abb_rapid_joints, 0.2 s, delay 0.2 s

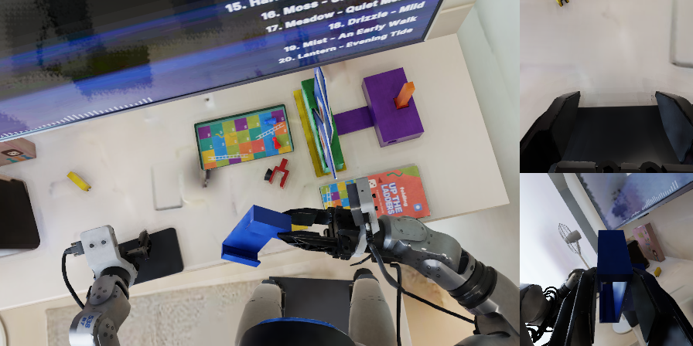R joints -33 -48 27 -32 95 17 27, 199 33 225, 6 96 28, 86 9 -51, 25. L joints 22 46 51 -32 -76 70 21, 185 336 22, 64 18 -75, 29 -96 2, 66. Camera 156 -6 850, 18 12 -98, 3 -99 -12
T_ROB_R: MoveAbsJ [-33.5,-48.3,27.1,-32.2,94.7,16.7,26.5], vmax, fine, tool0;
T_ROB_R: g_MoveTo 25.4;
T_ROB_L: MoveAbsJ [21.9,45.6,50.8,-31.6,-76.0,70.3,21.1], vmax, fine, tool0;
T_ROB_L: g_MoveTo 66.4;

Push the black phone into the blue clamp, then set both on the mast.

T_ROB_R: g_MoveTo 0.1;
T_ROB_L: MoveAbsJ [25.9,43.9,53.2,-33.2,-75.1,70.1,19.1], vmax, fine, tool0;
T_ROB_L: g_MoveTo 66.3;
